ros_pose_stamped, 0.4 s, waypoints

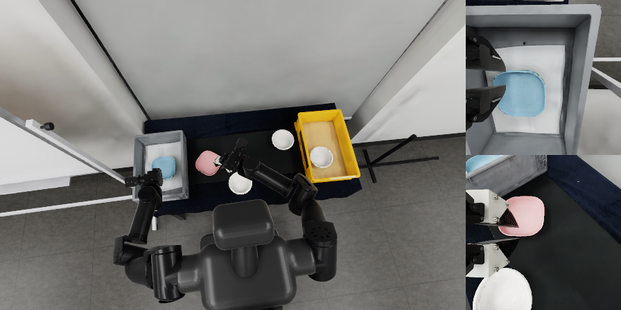R 506 64 81, 22 28 -93, -56 -75 -36, 25. L 469 394 125, 32 2 -95, 95 3 32, 25. Camera 45 17 1477, 35 -2 -94, -11 -99 -2
right_pose: {position: {x: 0.5055, y: 0.0645, z: 0.0813}, orientation: {x: -0.933, y: 0.311, z: -0.060, w: 0.171}}
right_gripper: {position: 0.0255}
left_pose: {position: {x: 0.4689, y: 0.3944, z: 0.1251}, orientation: {x: 0.687, y: 0.708, z: 0.122, w: 0.110}}
left_gripper: {position: 0.0251}

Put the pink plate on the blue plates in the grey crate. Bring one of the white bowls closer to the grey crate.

right_pose: {position: {x: 0.5039, y: 0.0671, z: 0.0984}, orientation: {x: -0.932, y: 0.312, z: -0.056, w: 0.176}}
right_gripper: {position: 0.0258}
left_pose: {position: {x: 0.4713, y: 0.3944, z: 0.1485}, orientation: {x: 0.685, y: 0.708, z: 0.125, w: 0.114}}
left_gripper: {position: 0.0259}
